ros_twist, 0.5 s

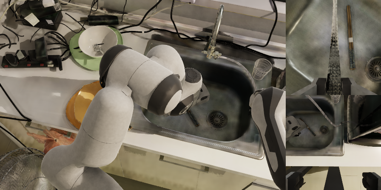R 330 -249 539, 7 1 -100, -1 -100 -2, 78. L 453 20 164, -1 -2 -100, 59 -81 1, 18. Camera -144 44 1415, 44 11 -89, 25 -97 0

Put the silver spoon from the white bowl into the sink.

right_twist: {linear: {x: 0.000, y: 0.000, z: 0.000}, angular: {x: 0.00, y: 0.00, z: 0.00}}
right_gripper: {position: 0.078}
left_twist: {linear: {x: 0.021, y: -0.016, z: -0.105}, angular: {x: 0.00, y: 0.00, z: 0.00}}
left_gripper: {position: 0.014}
